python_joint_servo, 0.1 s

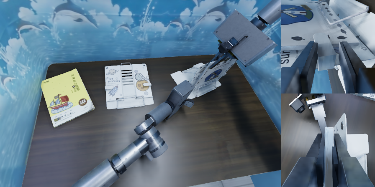R joints 155 -91 -82 -60 24 129 -95, 531 -197 202, -11 45 -89, 96 29 3, 5. L joints -99 -104 150 -75 13 18 73, 513 -163 64, 53 -80 -29, -20 21 -96, 19. Camera 228 129 581, 48 -13 -87, -14 -99 7
right.servo_j([2.705, -1.582, -1.431, -1.039, 0.424, 2.259, -1.653])
right.gripper.move(0.005)
left.servo_j([-1.723, -1.817, 2.611, -1.303, 0.226, 0.323, 1.278])
left.gripper.move(0.019)

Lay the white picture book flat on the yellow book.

right.servo_j([2.756, -1.586, -1.422, -1.035, 0.427, 2.300, -1.631])
right.gripper.move(0.000)
left.gripper.move(0.015)
